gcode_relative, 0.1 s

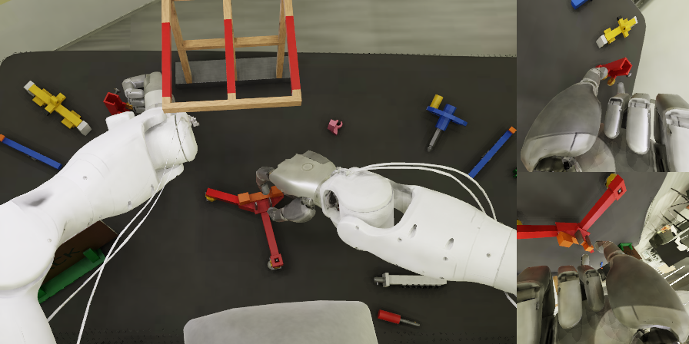R 423 21 112, -10 38 -92, -96 -28 -1, 25, tips -49 -74 197, -45 -105 196, -28 -73 100, -8 -77 94, 10 -85 84. L 612 303 92, 26 83 -50, 95 -30 0, 33, tips -51 71 195, -49 113 193, -28 77 99, -7 79 94, 11 85 83. Camera 170 35 1015, 32 1 -95, 2 -100 0

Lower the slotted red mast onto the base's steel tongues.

T1 G91 G1 X0.0 Y0.0 Z0.0 A0.0 B0.0 C0.0 S28.3
T2 G91 G1 X1.4 Y3.1 Z-1.1 A0.0 B0.0 C0.0 S36.2
